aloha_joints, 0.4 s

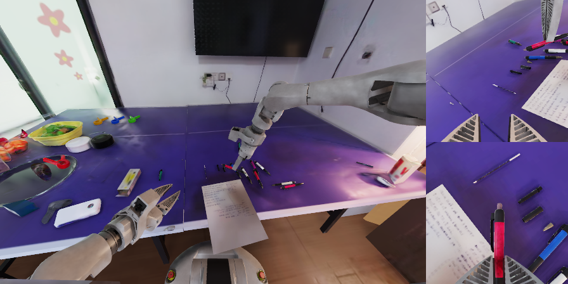R joints 29 -37 -111 -88 71 -54 28, 433 -89 105, 12 26 -96, 91 -42 0, 9. L joints 130 22 -12 -153 7 19 -17, 254 177 146, 86 -33 -39, -47 -79 -38, 31. Base. Camera -112 27 610, 84 0 -55, 0 -100 1
[2.273, 0.388, -0.208, -2.665, 0.126, 0.339, -0.294, 0.26, 0.512, -0.641, -1.944, -1.533, 1.238, -0.942, 0.484, 0.07, 0.000, 0.000, 0.000]

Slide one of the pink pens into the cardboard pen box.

[2.199, 0.548, -0.194, -2.573, 0.248, 0.240, -0.326, 0.27, 0.560, -0.624, -2.024, -1.575, 1.033, -0.742, 0.718, 0.00, 0.000, 0.000, 0.000]
